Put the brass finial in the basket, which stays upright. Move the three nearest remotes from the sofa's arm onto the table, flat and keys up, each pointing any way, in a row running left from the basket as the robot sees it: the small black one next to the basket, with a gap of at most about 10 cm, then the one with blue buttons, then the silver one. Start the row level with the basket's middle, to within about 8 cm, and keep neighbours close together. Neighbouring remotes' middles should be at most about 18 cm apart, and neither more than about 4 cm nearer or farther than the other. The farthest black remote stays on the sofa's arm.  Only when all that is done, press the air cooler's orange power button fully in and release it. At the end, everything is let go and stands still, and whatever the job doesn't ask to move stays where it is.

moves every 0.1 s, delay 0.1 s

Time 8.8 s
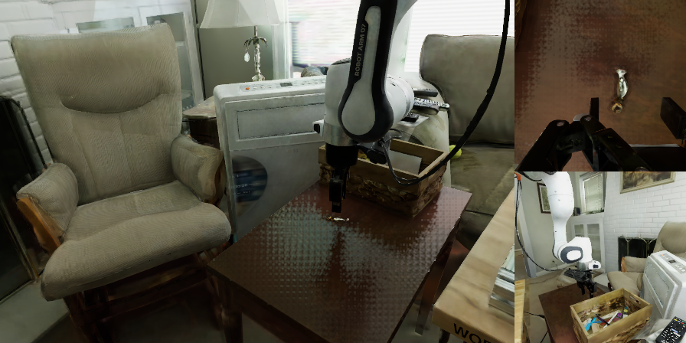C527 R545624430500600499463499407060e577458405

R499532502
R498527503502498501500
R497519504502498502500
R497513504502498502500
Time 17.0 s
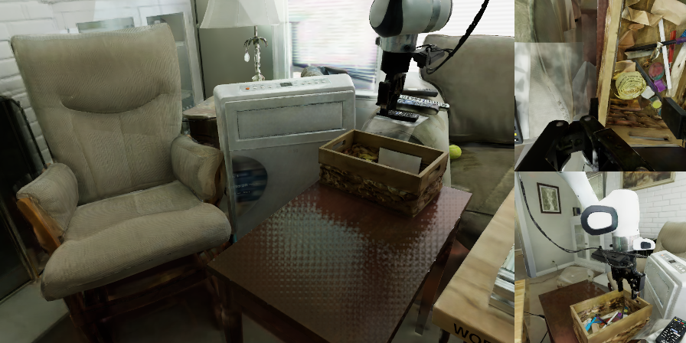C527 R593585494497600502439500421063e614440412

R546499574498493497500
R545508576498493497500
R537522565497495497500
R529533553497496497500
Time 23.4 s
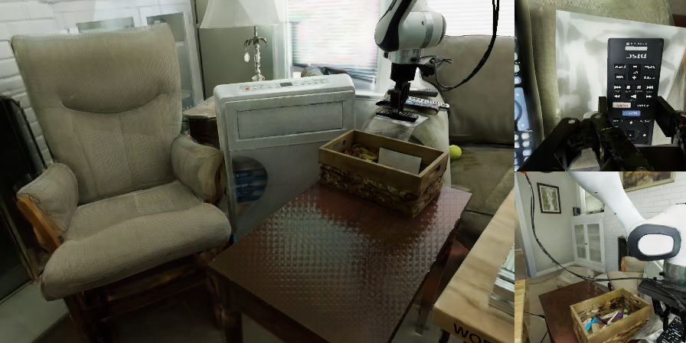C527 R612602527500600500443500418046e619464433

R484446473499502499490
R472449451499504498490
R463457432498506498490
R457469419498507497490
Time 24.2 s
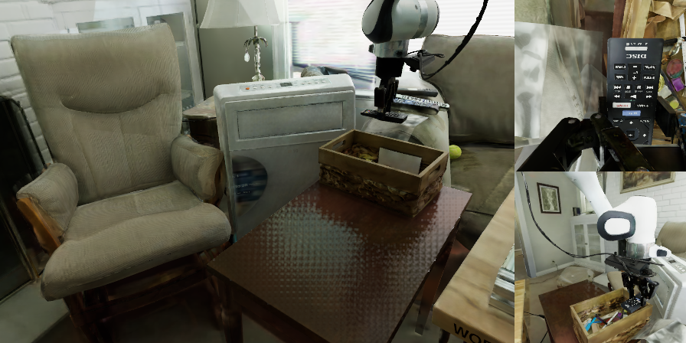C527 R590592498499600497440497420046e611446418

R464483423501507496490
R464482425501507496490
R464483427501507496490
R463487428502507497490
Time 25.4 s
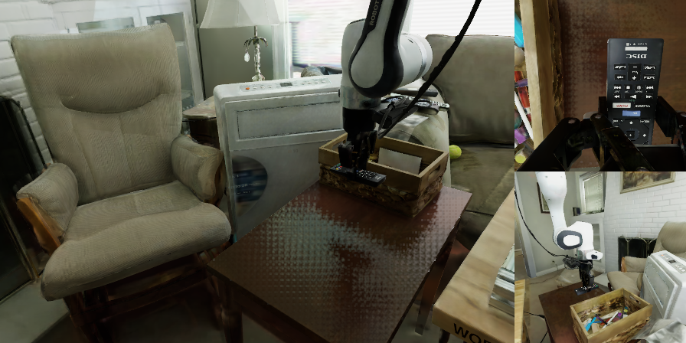C527 R556608434503600496432499427046e590443401

R493561509501503499490
R493547513501503499490
R492535513501503500490
R491524513502503500490
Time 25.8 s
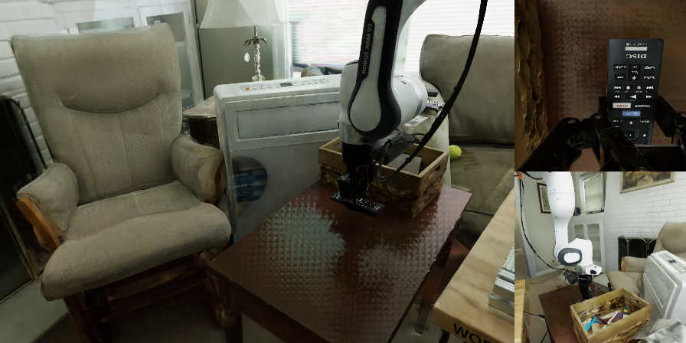C527 R556626432504600496432499427046e581458409

R492518512501503500490
R493512511
R494509510
R494507510
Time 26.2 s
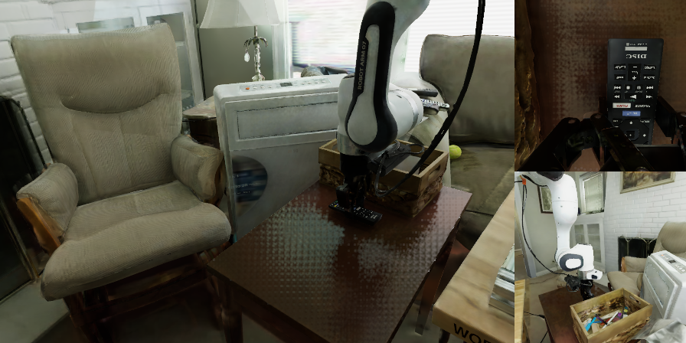C527 R556632433504600496432500427046e578464411

R495505510
R495503509
R495501509
R495500509
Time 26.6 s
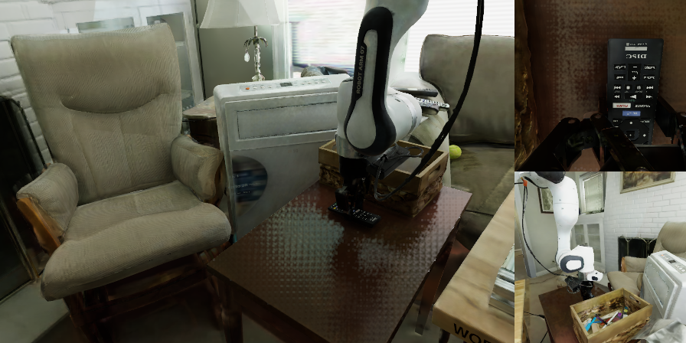C527 R555634433504600496432500427046e577465412

R496499509
R496499509
R497499508
R499500505501501500525
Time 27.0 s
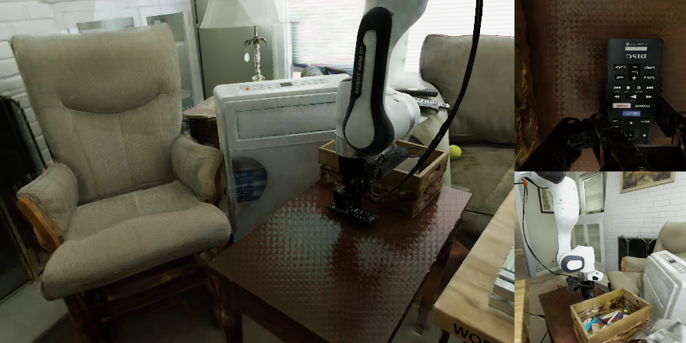C527 R554634435503600496430500428046e577465412

R501501502500500499525
R502501501500499499525
R502500500500499499519
R503500500500499499510
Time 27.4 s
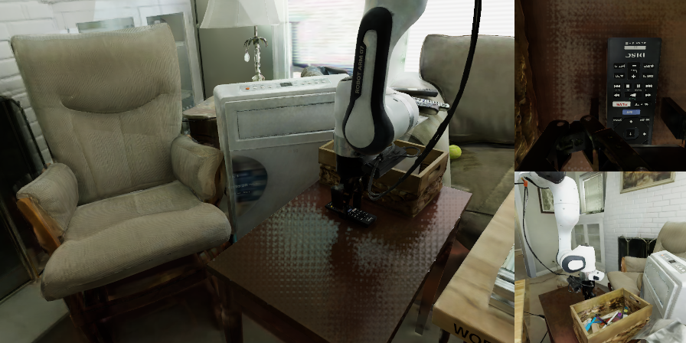C527 R554634435503600497430500429064e578466412

R503500500
hold
hold
hold
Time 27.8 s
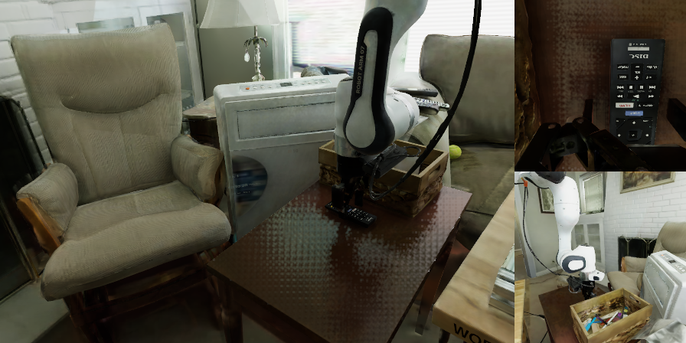C527 R554634436503600497430500429070e578466412

hold
hold
hold
hold
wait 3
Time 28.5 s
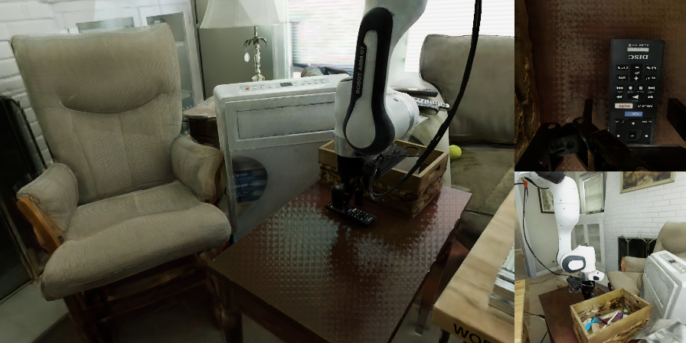C527 R554634436504600497430500428070e578465412

hold
R500489500
R500477500
R501454501500499500500
R502433502
R508414507500497501500
R514404510500496501500
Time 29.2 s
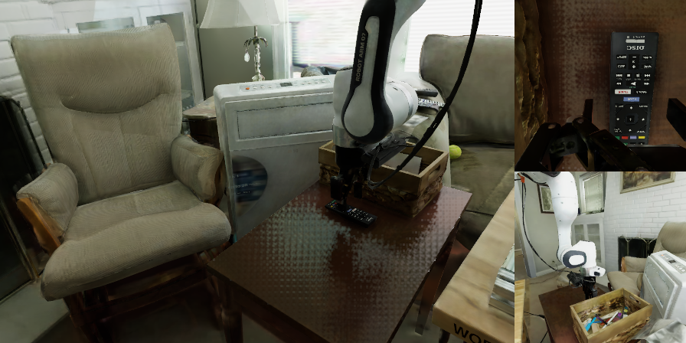C527 R553626437504600497430501428070e581458409

R525404520500496501500
R535409529500495501500
R545423541500495501500
R550437550500495502500
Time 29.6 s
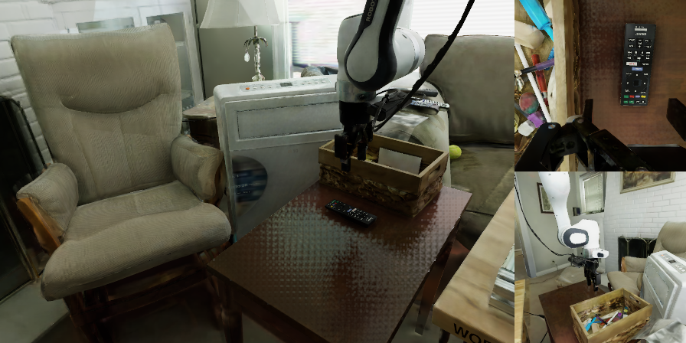C527 R557601446504600498432501427070e594441401

R553455557500495502500
R553468561500495502500
R551480565500494502500
R548488568500494502500
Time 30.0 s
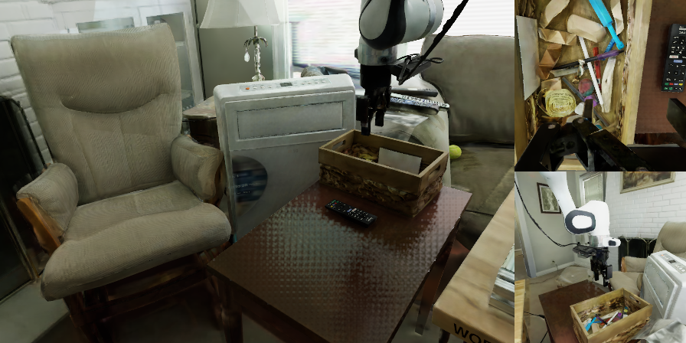C527 R573587463503600498434501425070e607433400

R546493571500494502500
R545497573500495502500
R544501575500495502500
R543502576499495503500
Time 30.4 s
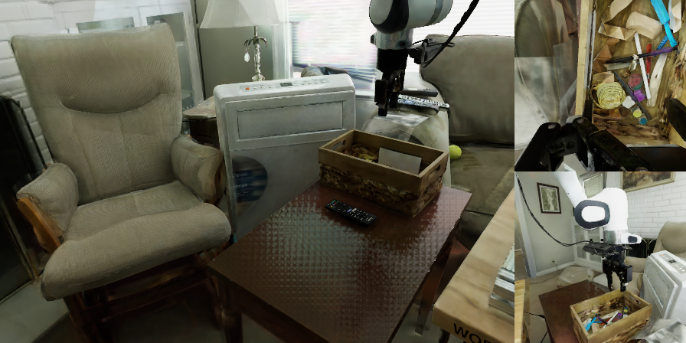C527 R589583484504600500437502422070e613435406

R543503577499495503500
R543503578499495503500
R543503579500496503500
R542503580500496504500
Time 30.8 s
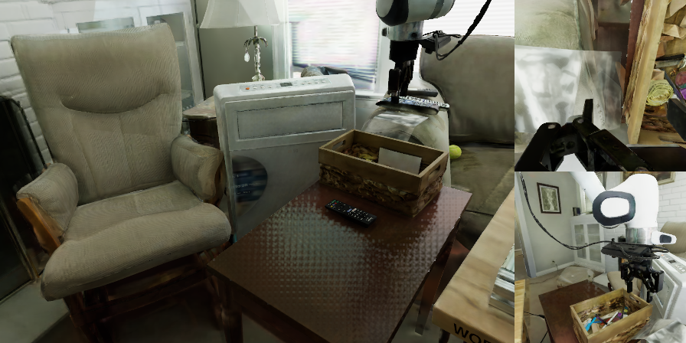C527 R604581505504600499440502420070e617442415

R542503580500495504500
R542504581500495504500
R542508582500495504500
R541512582500496505500
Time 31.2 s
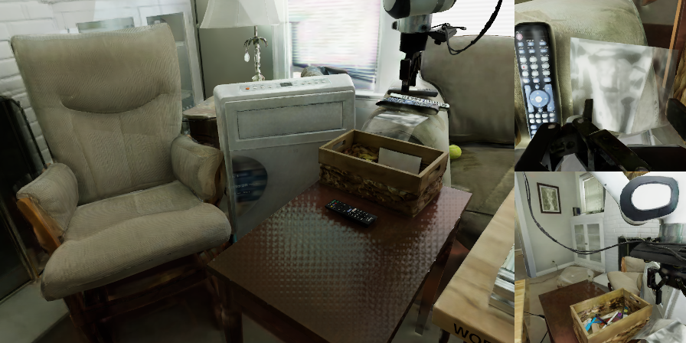C527 R619579526504600499442502419070e622452425

R532524570500497505500
R524535559501497505500
R511538541501497505500
R501535528501498505500
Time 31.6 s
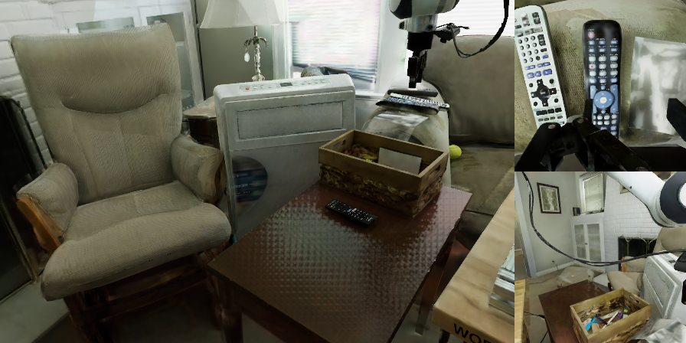C527 R631583543504600499443502418070e626466434

R495523518501498505500
R494511513501498505500
R494503510501499505500
R495499508501499505500
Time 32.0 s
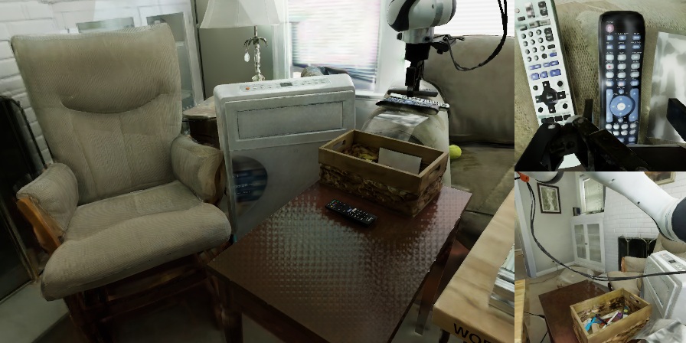C527 R631591547505600499444502417070e627475438

R495500506501499505500
R495501505501499505500
R496503504501499505500
R499503503500499504500
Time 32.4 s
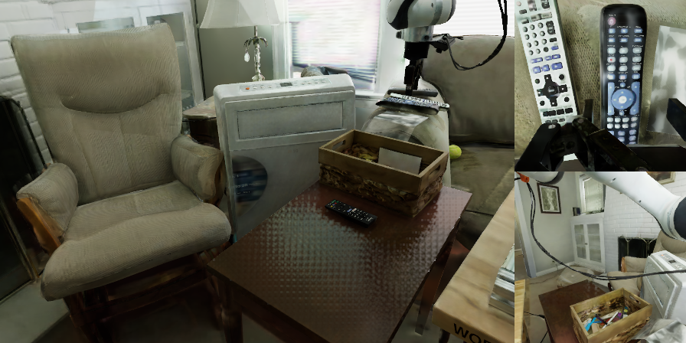C527 R630590548502600499444501417070e627476438

R500502502
hold
hold
hold
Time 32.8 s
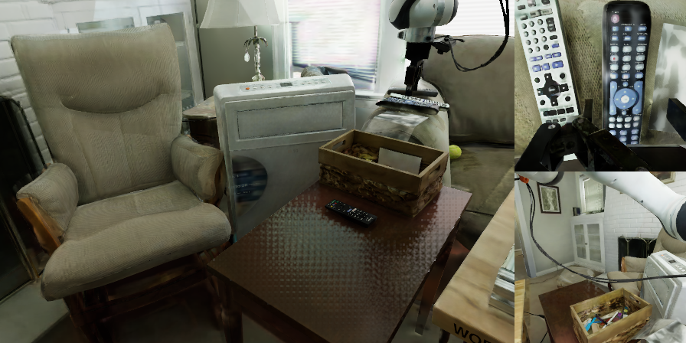C527 R630591548499600500444499417070e628477439

hold
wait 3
R501509499
R501518499
R500526499
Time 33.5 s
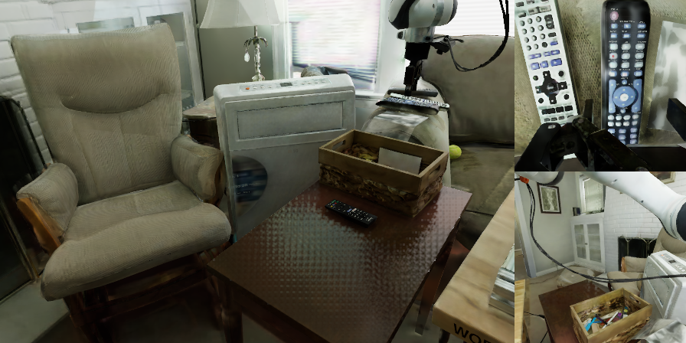C527 R630591548499600499445499417070e628478439

R500532501
R500528504
R500522507503501499500
R500514508503501499500
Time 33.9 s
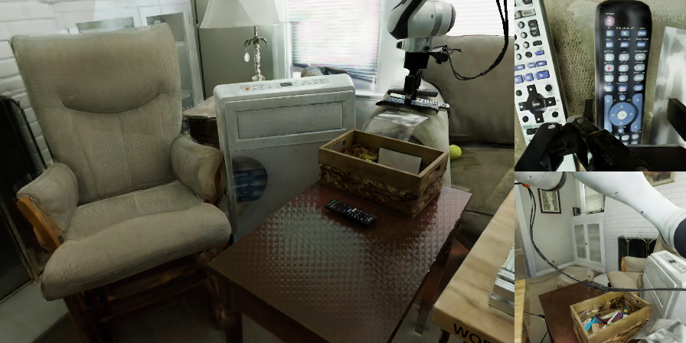C527 R630599546499600497445497417070e628482440

R500508508503501499500
R500503507503501499500
R500501506503501499500
R500501506
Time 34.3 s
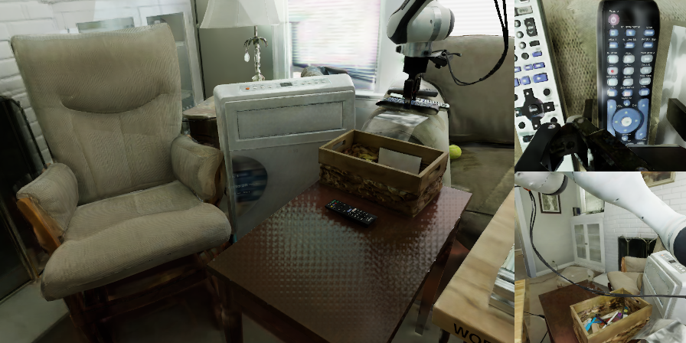C527 R630601547499600497445498417070e628484441

R500501505
R500501505502501499460
R500502504502501499460
R500502502501501499460
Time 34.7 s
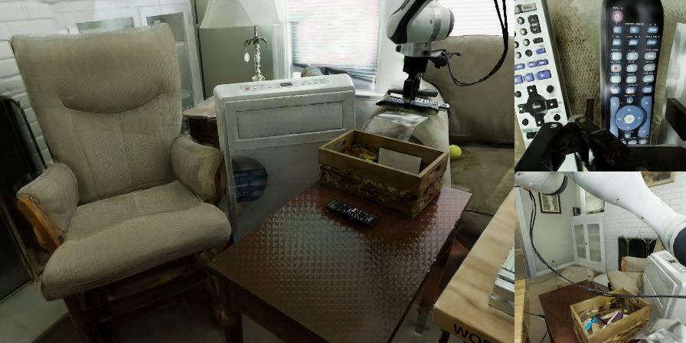C527 R630601548499600499445499417063e628484441

R501502501501501500460
R501501500500501500460
R501501500500501500460
R501501500500501500460
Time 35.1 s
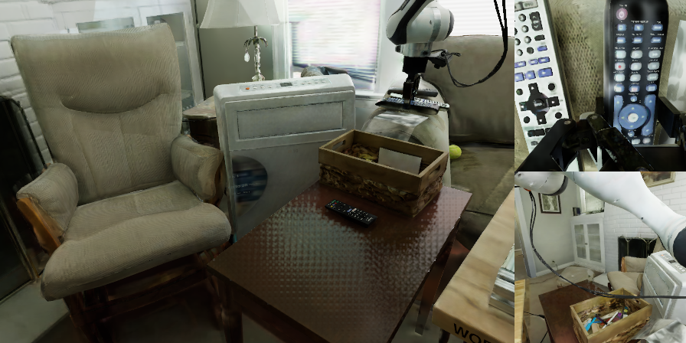C527 R630601548499600500445499417051e628484441

hold
hold
hold
hold
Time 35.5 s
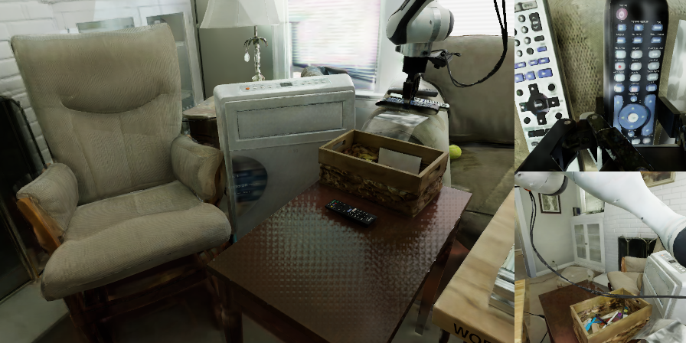C527 R630601548500600500444499417051e628483440

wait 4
R501489499
R501477499
R495461484500501499490
R488446468499502500490
R476448441
R468456417497502500490
R462468399496503500490
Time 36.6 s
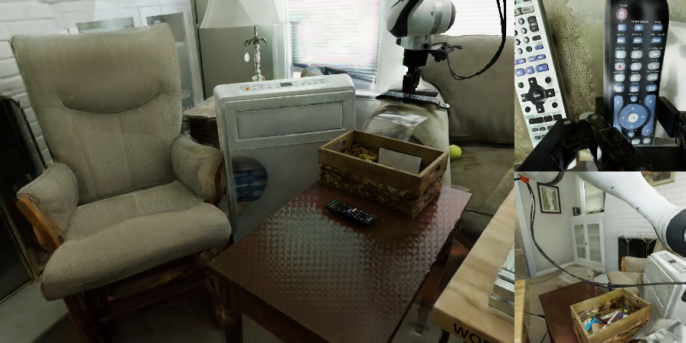C527 R627594545500600501442501418051e627474438

R459477389496503500490
R457481386496503500490
R456481389497503500490
R454480394498503500490
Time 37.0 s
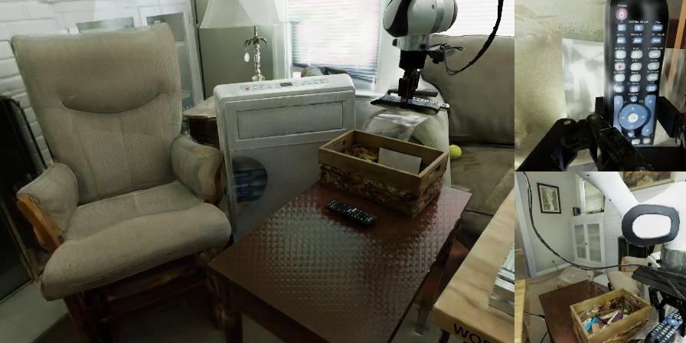C527 R616593520500600498440498420051e621456428

R451479398
R447479403499502500490
R444479407499502500490
R441480411499502500490
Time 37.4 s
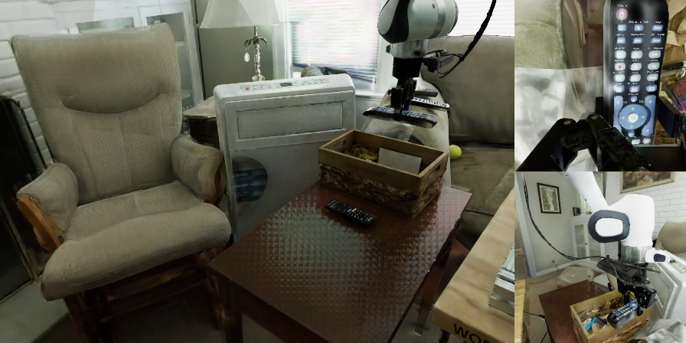C527 R601592494500600496437497423051e616444417

R439481415499502500490
R439482418499502501490
R439483420
R440484421499502501490
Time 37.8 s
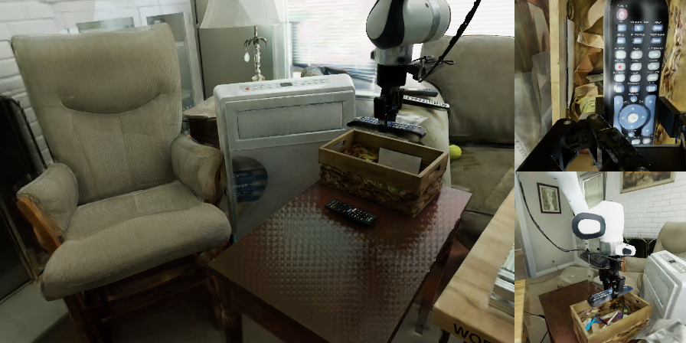C527 R583592471501600494434496425051e609437407

R440484421
R440488422499502500490
R440492423
R443504426499502500490
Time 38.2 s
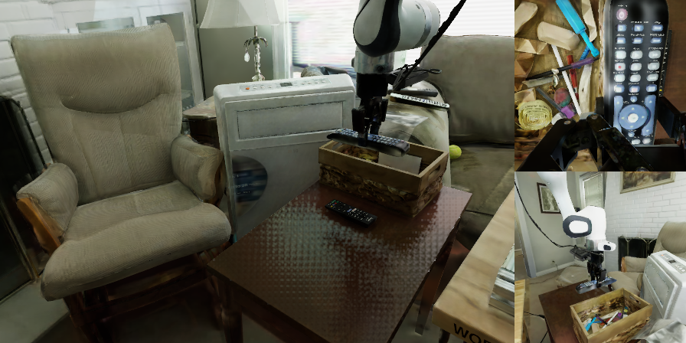C527 R564592450500600493432495427051e603434399

R446515430
R453534438
R458551446
R468567458
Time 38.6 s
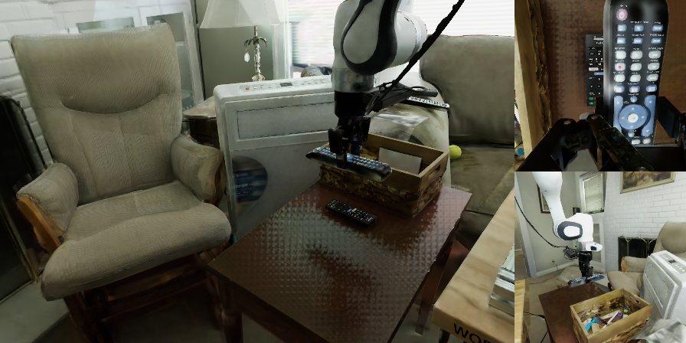C527 R548598430500600493430495429051e594437396

R474576469
R480571481
R484563489
R488547495
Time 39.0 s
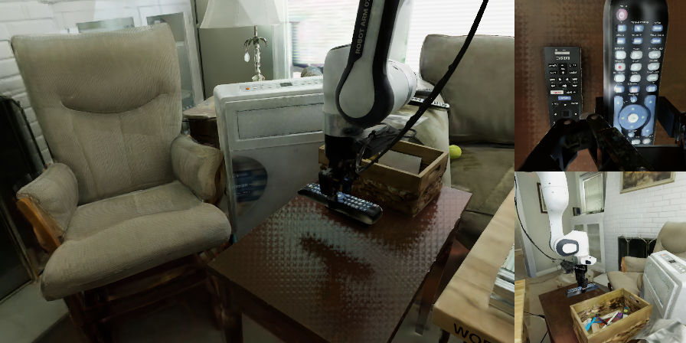C527 R543618420501600493430495429051e580451401

R489534497
R490522498
R491514498
R492508497
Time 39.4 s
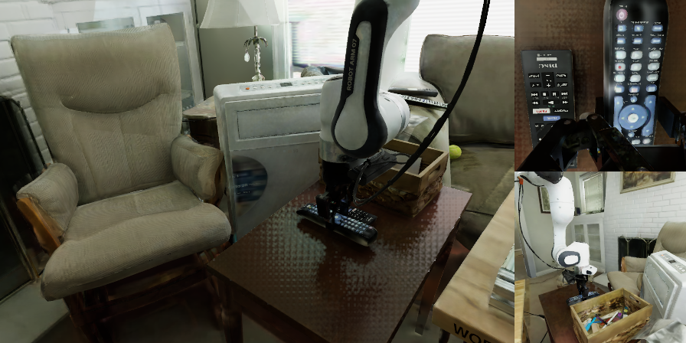C527 R542631420501600493430495429051e574463406

R493504497
R494501496
R495500496
R495500496
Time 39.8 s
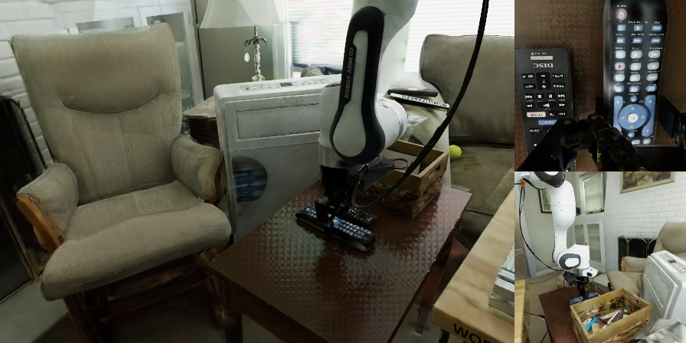C527 R541634420501600493430495429051e573466407

R495500496
R495500496
R495500496
R495500496
R495500496
R495500496500499501525
R497500496499499500525
R497500496499499500525
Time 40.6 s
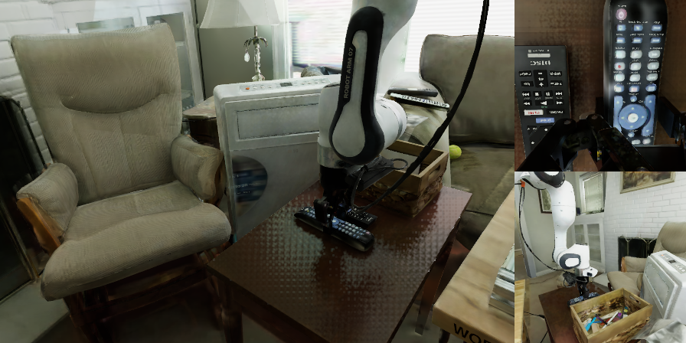C527 R540634420500600493430495429054e572466406

R498499496499499500519
R500498497499500500511
R501497498
R502496499
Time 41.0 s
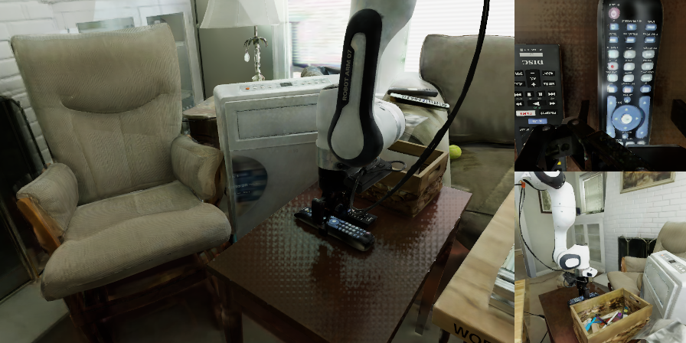C527 R539634419500600493430495428076e572467406

R502496500
R502496499
R502496499
R502496500
R502496499
R502497499
R502497499
R502497499
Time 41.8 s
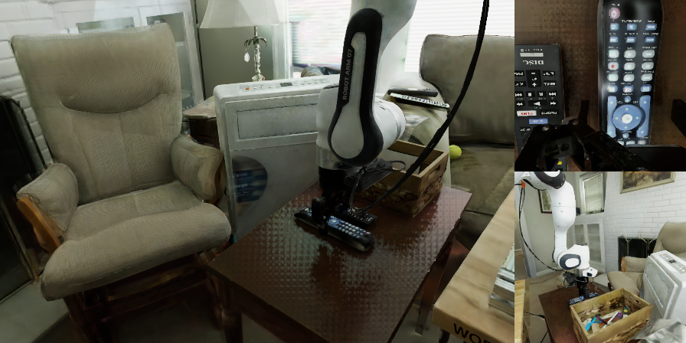C527 R540634420500600492430494429076e572466407

R501498499
hold
hold
hold
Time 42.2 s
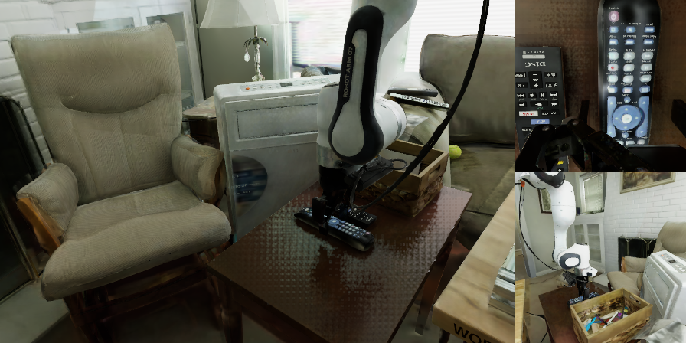C527 R540633419500600492430494429076e573465406

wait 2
R500487501501499501500
R500473501502498501500
R503448505503497502500
R507428508503496502500
R516414517503495502500
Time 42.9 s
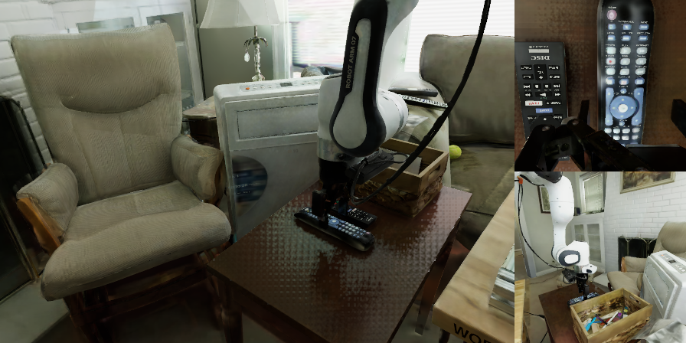C527 R539627420499600493431494428076e576459405

R524407524504494502500
R536411536504493502500
R543419544504493502500
R550435553504493503494
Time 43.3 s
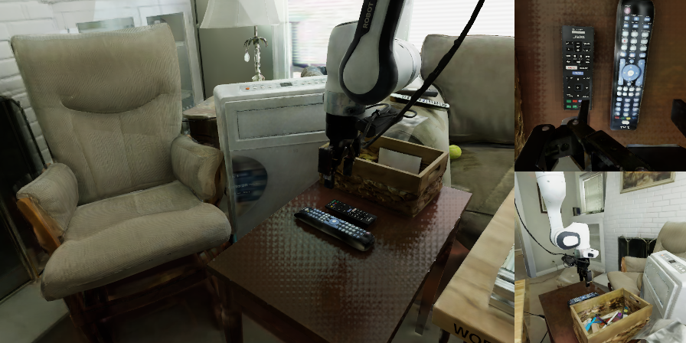C527 R544603429497600496434495425076e590441398

R553449559504493503494
R554465564504493503495
R553477566504493503500
R550488568504493504500
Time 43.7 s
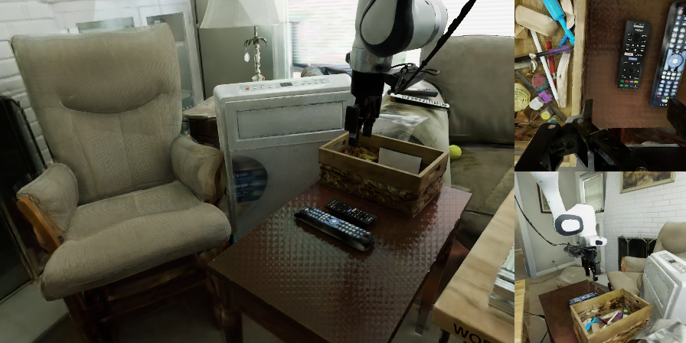C527 R561587448495600500438497422070e607431395

R547494571504493504500
R545497574503494504500
R543500577503494504500
R542503580503494505500
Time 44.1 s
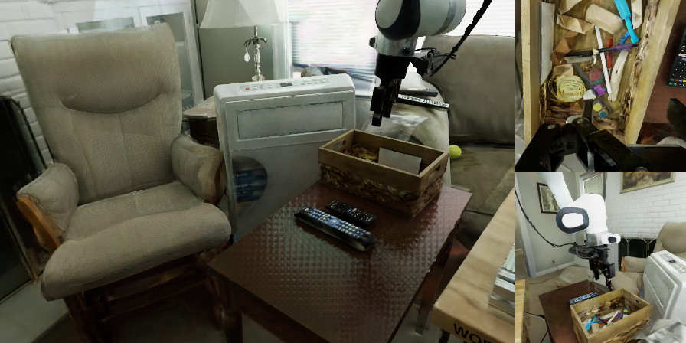C527 R579583468493600504442499419070e615431399

R542506581503494505500
R542508583503494505500
R543509584503494505500
R542510585504493505500
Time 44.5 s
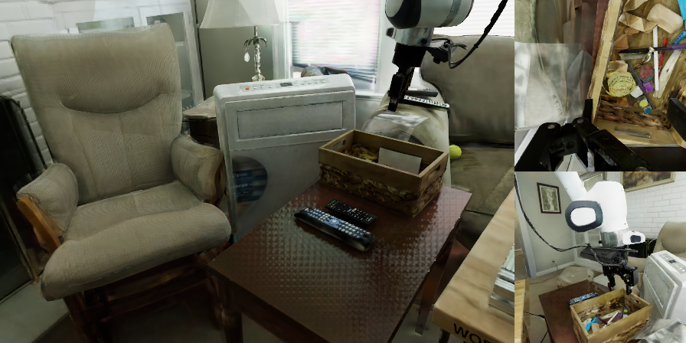C527 R596581489490599507446501416070e622434407

R542510586504493506500
R542510586504494506500
R543510587504494506500
R544511588504494506500
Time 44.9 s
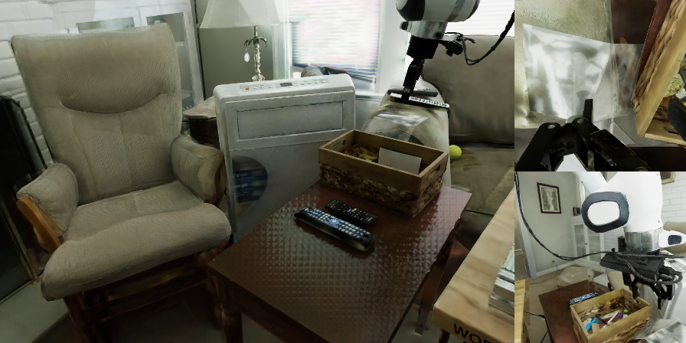C527 R612580511488599510451502413070e630441416

R544511589504494506500
R544512590505494506500
R544513591505494506500
R544516591505494506500
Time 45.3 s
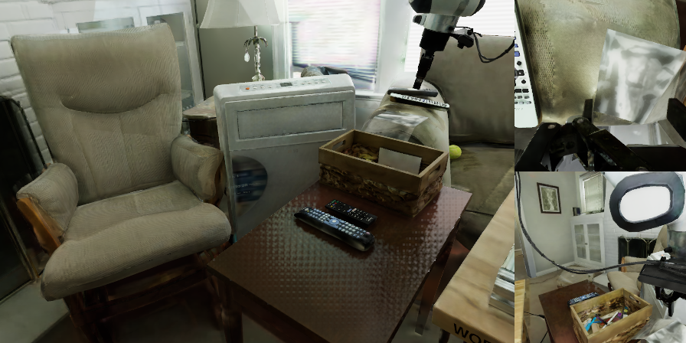C527 R628579532485598512455504411070e637452425

R545520592505494506500
R537532581504496505500
R529544570504497504500
R515548551503497503500
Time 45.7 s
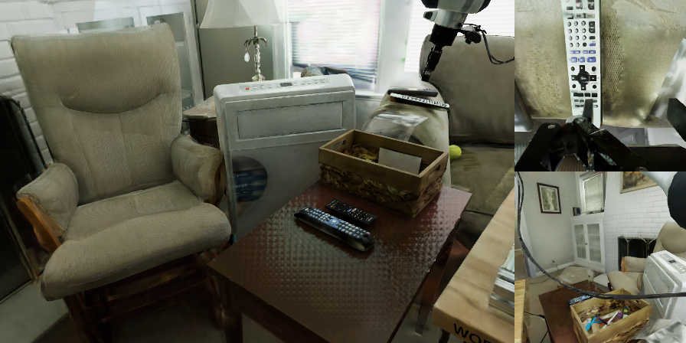C527 R642579553481597513457503410070e644469435

R505546536503497502500
R498535525503498501500
R495522518503498500500
R493513514503497500500
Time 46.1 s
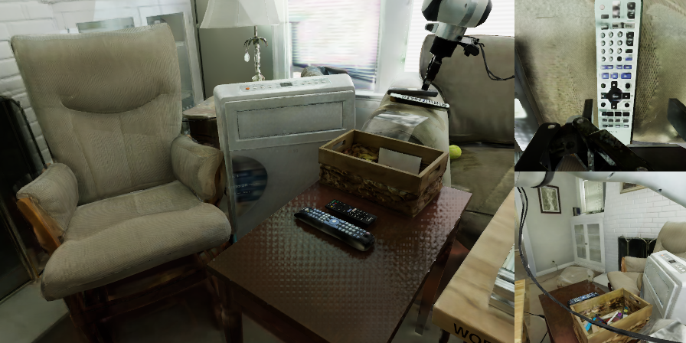C527 R647589561479597513457503410070e646486440

R493509511502497500500
R493509508502497500500
R494510507502497500500
R495511506
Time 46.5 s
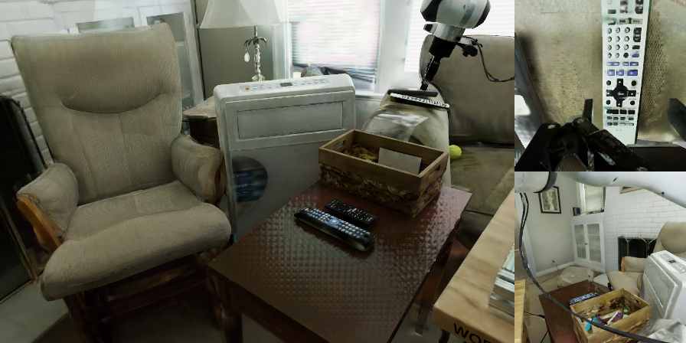C527 R646589562478597514458504409070e645489440

R496508506
R499504505
R500500504
R501498502
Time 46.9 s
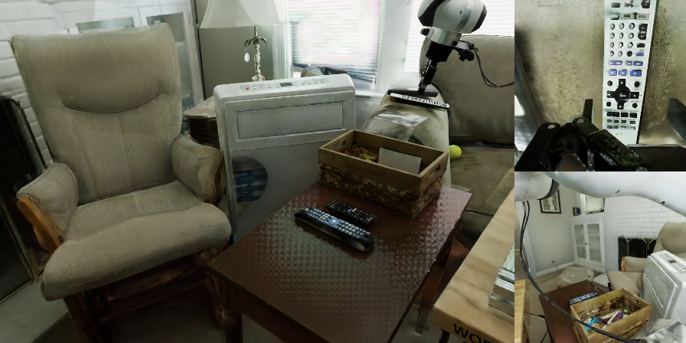C527 R644593563478596514460504409070e644493441

R501497501
R501498500
hold
hold
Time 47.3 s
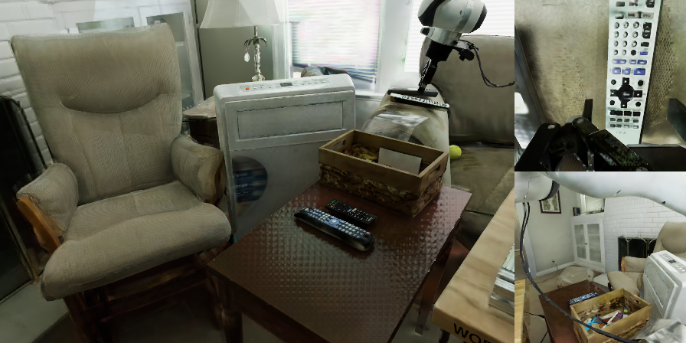C527 R645592564478596515460505409070e644493441

hold
R500500498
R500500498
R500500498
R500500498
R500500498
R500499498
R500499498
R500498498
R499498499
